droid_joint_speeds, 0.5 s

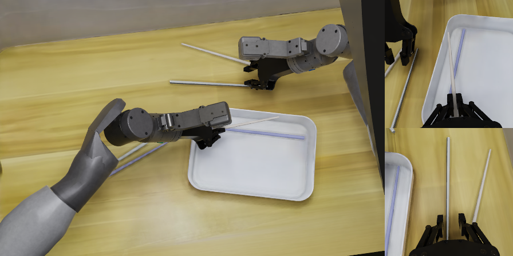R joints 46 35 -51 -53 3 3 66, 518 -190 66, 13 57 -81, 99 -11 8, 25. L joints -35 18 58 -81 -7 29 -45, 403 -107 76, 8 -73 -68, -100 -5 -7, 6. Camera 150 -11 1100, 25 -3 -97, -13 -99 0

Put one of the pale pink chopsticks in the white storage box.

[0.07, -0.13, -0.13, 0.16, 0.06, 0.01, -0.06, 0.65, -0.15, -0.19, 0.15, 0.23, 0.09, -0.16, -0.12, 1.00]
